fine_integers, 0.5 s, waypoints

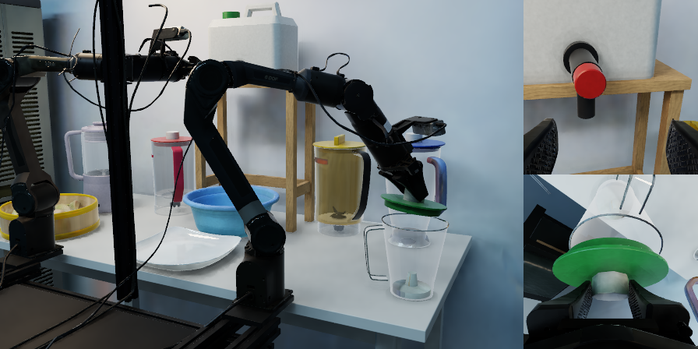R 179 -520 205, 36 -45 -82, 77 64 -2, 40. L 264 18 436, 97 -24 1, -24 -97 0, 59. Camera -817 -725 421, 87 46 -18, 47 -88 -1
17915,-51983,20452,10836,23259,-3665,4047,26411,1798,43588,20870,-2536,20999,5855

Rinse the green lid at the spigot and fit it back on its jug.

18110,-51924,18974,11252,23120,-3496,0,26419,1780,43575,20870,-2541,20979,5954
